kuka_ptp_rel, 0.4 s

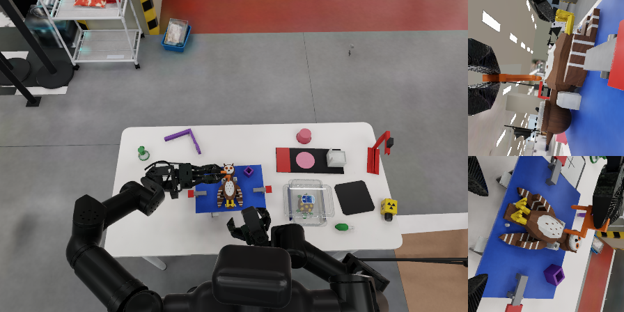R joints -11 -32 49 -137 -66 50 -68, 357 -11 111, 72 22 -66, 35 -94 7, 95. L joints 102 130 64 -79 -95 30 49, 481 62 198, 11 -99 -11, 98 13 -16, 9. Camera 1 41 1280, 45 -2 -89, -3 -100 1

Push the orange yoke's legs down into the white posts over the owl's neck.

R: PTP_REL {A1 0.14, A2 0.07, A3 -0.15, A4 -0.03, A5 0.10, A6 0.17, A7 0.06}
L: PTP_REL {A1 3.97, A2 4.93, A3 1.82, A4 8.08, A5 0.21, A6 6.14, A7 4.42}
L: GRIP(0.0)
